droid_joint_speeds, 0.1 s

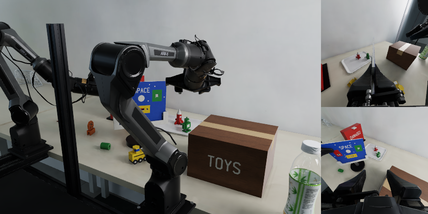R joints -13 56 -41 50 51 -69, 265 -226 268, 67 46 -58, 56 -83 -1, 60. L joints -52 73 -20 -22 -36 13, 247 55 224, 76 -61 -22, -63 -78 1, 5. Camera -507 -614 491, 79 52 -31, 55 -84 0

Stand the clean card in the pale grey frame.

[0.00, 0.00, 0.00, 0.00, 0.00, 0.00, 0.40, 0.01, 0.04, 0.01, 0.03, -0.05, -0.03, 1.00]
